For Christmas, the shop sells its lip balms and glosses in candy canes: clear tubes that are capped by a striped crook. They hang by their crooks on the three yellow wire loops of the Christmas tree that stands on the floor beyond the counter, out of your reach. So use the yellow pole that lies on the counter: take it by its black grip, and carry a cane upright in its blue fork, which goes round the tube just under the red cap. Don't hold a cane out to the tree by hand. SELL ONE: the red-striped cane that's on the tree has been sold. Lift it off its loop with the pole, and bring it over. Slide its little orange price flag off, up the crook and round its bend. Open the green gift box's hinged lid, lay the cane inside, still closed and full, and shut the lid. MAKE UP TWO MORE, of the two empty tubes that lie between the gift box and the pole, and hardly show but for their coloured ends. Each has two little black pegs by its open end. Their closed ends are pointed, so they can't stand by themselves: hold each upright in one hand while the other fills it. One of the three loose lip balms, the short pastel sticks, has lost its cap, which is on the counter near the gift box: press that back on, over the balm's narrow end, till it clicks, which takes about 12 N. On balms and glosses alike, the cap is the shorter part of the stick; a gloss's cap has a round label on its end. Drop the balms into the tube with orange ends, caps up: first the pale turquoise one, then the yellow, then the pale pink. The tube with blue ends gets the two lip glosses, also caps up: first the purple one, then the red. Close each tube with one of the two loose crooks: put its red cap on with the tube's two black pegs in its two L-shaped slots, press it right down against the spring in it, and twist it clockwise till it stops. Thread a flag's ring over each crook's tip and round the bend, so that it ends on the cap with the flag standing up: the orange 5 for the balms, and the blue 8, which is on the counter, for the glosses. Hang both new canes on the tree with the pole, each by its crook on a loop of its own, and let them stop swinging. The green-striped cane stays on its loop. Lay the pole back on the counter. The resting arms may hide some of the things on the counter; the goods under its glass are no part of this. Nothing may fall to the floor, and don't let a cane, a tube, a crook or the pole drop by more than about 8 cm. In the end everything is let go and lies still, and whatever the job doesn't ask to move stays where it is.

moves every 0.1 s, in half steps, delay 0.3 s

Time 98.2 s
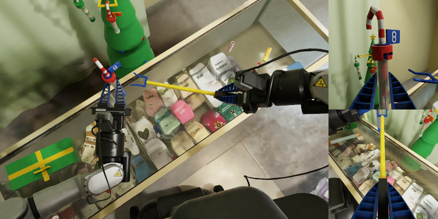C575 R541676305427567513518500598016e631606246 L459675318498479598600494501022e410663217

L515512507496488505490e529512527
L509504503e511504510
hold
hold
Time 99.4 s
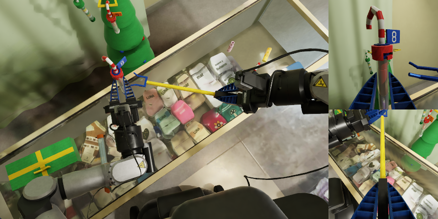C575 R540676305428568514519500598016e631607247 L462680321483483597599499517022e420669227

R468498502501498504490
R470498503
R482498503
R482498503
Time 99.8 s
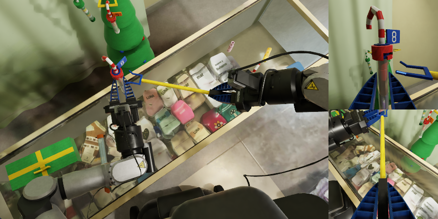C575 R535677306426566514518500598016e631611250 L462680321483483597599499517022e420669227

R480502502
R480500502
R483500501
R483500501
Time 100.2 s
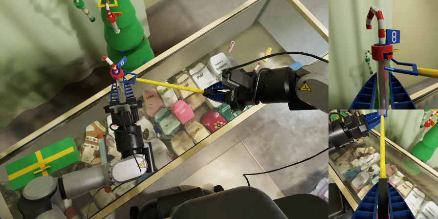C575 R531676307426566514519500598016e630614253 L462680321483483597599499517022e420669227

R483500501
R485500499
R487498500
R487500500
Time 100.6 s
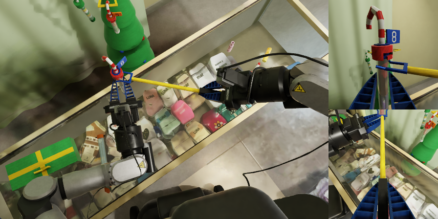C575 R528676307426566514519500598016e629616255 L462680321483483597599499517022e420669227

R487500502
R489500501
R491500501
R492500499
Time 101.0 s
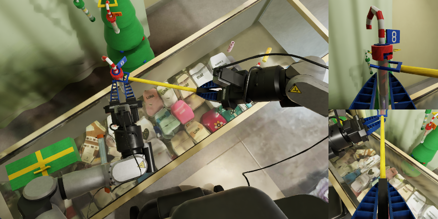C575 R526676308426566514518500598016e628617257 L462680321483483597599499517022e420669227

R494500500
R494500500
R494500500
R492498499
